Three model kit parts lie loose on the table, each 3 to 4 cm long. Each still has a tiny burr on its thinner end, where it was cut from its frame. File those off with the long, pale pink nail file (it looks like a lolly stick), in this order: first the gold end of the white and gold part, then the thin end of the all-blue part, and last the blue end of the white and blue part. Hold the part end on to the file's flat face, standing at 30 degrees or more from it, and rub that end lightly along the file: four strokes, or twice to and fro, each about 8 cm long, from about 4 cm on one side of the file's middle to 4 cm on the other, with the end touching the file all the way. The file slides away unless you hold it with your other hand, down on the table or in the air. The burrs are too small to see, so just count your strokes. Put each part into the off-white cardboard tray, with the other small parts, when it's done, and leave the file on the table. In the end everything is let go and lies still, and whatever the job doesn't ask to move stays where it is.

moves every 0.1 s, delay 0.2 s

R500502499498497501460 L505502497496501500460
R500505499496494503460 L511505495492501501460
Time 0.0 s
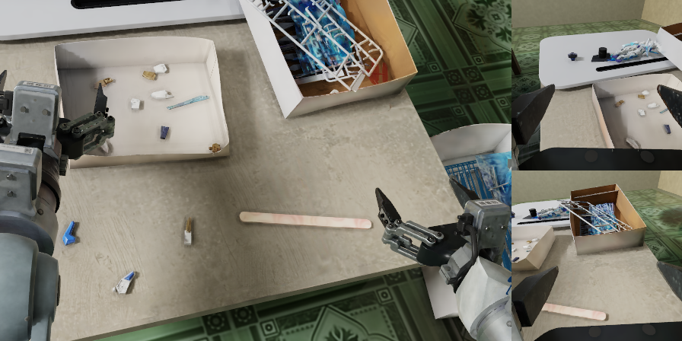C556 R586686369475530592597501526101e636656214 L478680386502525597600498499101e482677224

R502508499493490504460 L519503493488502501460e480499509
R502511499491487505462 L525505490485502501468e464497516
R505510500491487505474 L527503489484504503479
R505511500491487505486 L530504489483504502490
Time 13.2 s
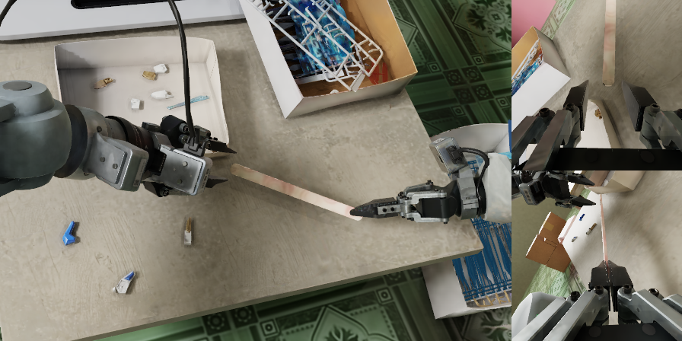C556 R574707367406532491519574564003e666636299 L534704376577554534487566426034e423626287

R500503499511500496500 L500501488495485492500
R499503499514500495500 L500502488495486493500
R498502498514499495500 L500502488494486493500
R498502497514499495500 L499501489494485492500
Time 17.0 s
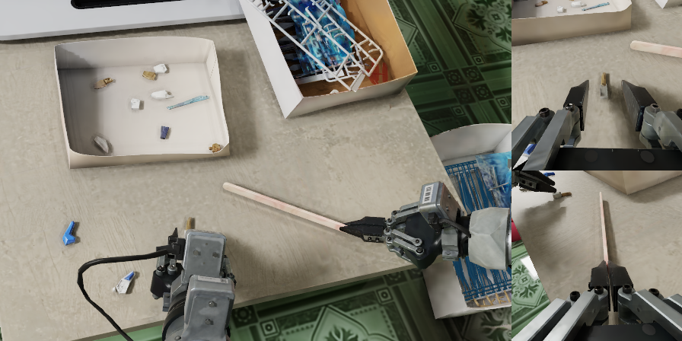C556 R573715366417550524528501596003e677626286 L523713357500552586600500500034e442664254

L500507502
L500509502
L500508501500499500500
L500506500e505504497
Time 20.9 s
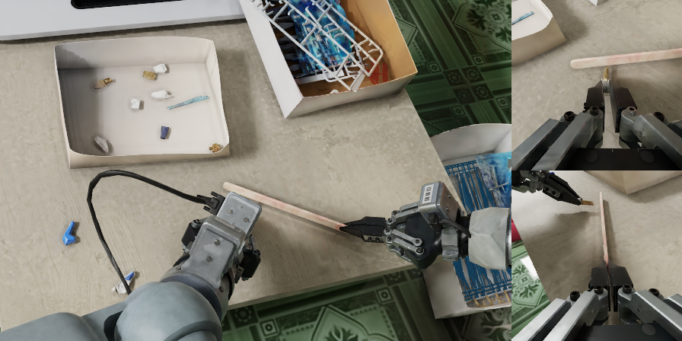C556 R573715366417550524528501596003e677626286 L540715366534556576591500460007e437658265

L504498509
L504498509
L503498507
L501497504
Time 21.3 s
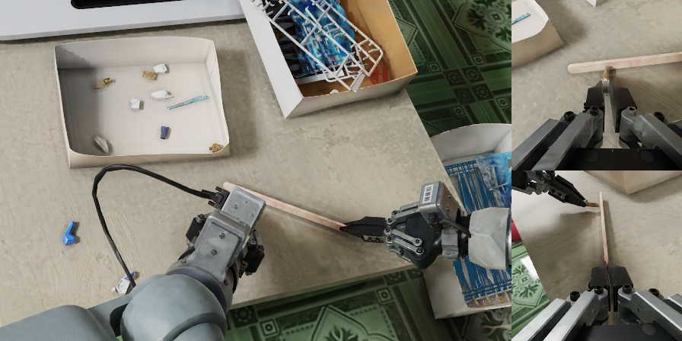C556 R573715366417550524528501596003e677626286 L542716369534556575591500459007e439659266

L500497503
L500496503
L500496503
L500496503
L500497502
L501497502
L501497502
L500498501
hold
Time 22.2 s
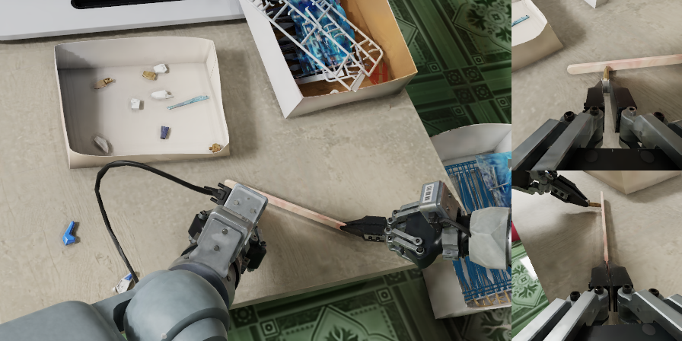C556 R573715366417550524528500596003e677626286 L542716370534556575591500459007e439659267

hold
L506501499
L512503498
L522504494
L527505489
L530504487
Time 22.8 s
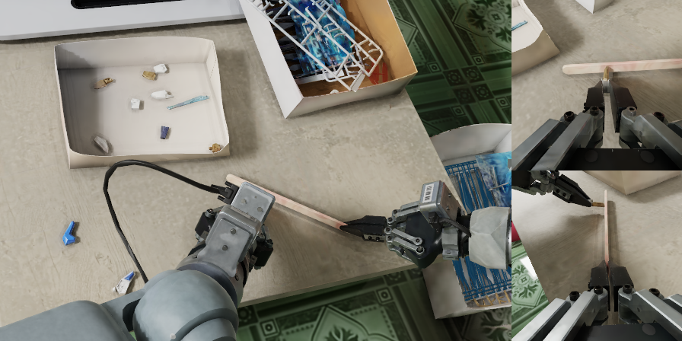C556 R573715366417550524528500596004e677626286 L545715370533555576592500460007e442661268

R500500499501500500505 L530503487
L529503488
L530503488
L524504490
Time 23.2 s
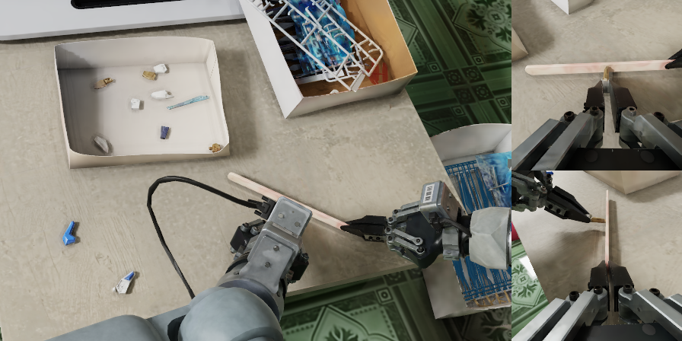C556 R574716366417551525528500596004e677626286 L556715367533555576592500460007e449666270

L519503491
L504503496
L494502500
L481502505
